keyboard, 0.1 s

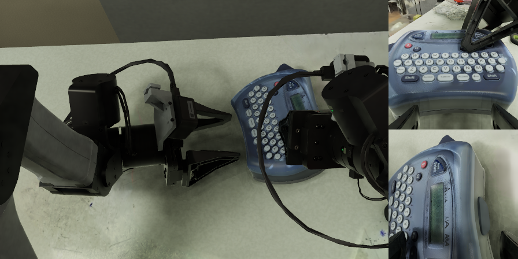R 36 660 348, -41 67 62, 90 40 16, 79. L -82 672 350, 96 25 15, 16 -2 -99, 60. Camera 710, -16 87 47, 98 18 0

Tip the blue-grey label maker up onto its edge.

R> a11 r4 s4 q2 j2 x1 L> d2 r1 s1 x1
